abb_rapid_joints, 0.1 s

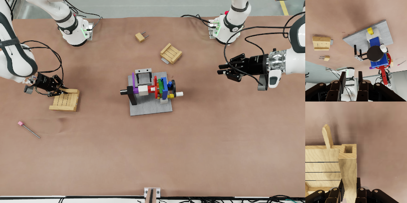R joints 5 13 -13 -143 51 140 40, 430 -513 50, 0 45 -89, -100 4 2, 24. L joints 0 0 -3 -126 -49 99 -47, 446 322 301, -26 -73 -63, 92 -39 8, 27. Camera 827 30 932, -34 -2 -94, 0 100 -2
T_ROB_R: MoveAbsJ [4.7,13.3,-13.2,-143.3,51.3,139.8,40.2], vmax, fine, tool0;
T_ROB_R: g_MoveTo 24.1;
T_ROB_L: MoveAbsJ [0.4,-0.3,-3.0,-125.7,-48.7,99.4,-46.6], vmax, fine, tool0;
T_ROB_L: g_MoveTo 26.9;

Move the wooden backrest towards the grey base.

T_ROB_R: MoveAbsJ [6.9,5.6,-12.4,-150.3,49.7,140.0,38.5], vmax, fine, tool0;
T_ROB_R: g_MoveTo 0.3;
T_ROB_L: g_MoveTo 26.5;
